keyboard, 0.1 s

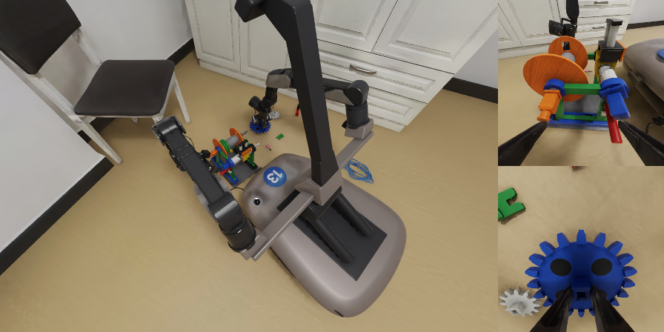R 77 1002 957, -9 94 32, -96 1 -28, 22. L -171 870 565, 50 70 50, 70 1 -71, 95. Camera 1061, 0 85 53, 100 0 0

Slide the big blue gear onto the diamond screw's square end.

R> d1 r13 s5 k3 e2 j1 x22 L> d1 w2
